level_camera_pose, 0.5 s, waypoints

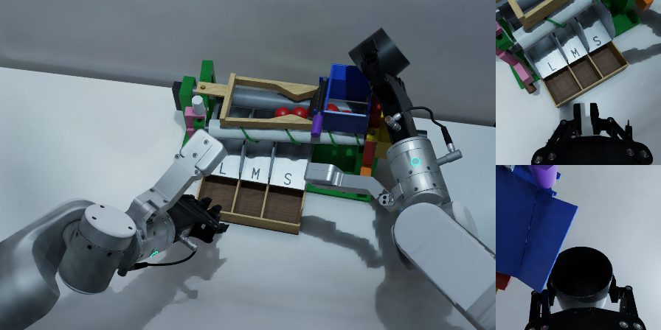R 179 784 597, -16 0 99, -54 -84 -9, 60. L -55 915 445, 43 72 55, 78 0 -62, 11. Camera 1043, 0 87 49, 100 0 0
R545696399484500599446416491060 L486729361543572555578500438011

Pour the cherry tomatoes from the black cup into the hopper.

R543696398483494598433427484019
